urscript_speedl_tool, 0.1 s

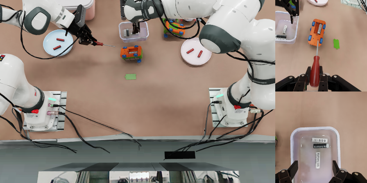R -36 952 686, -19 98 -1, -8 -1 100, 78. L -244 867 536, 58 80 -15, 7 -23 -97, 23. Camera 1030, -1 96 28, 100 1 0

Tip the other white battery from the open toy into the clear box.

speedl(in_tool([-0.106, -0.156, -0.051, -0.08, 0.65, 0.13]), a=5) # right
rq_move(1) # right
speedl(in_tool([0.000, 0.000, 0.000, 0.00, 0.00, 0.00]), a=5) # left
rq_move(254) # left
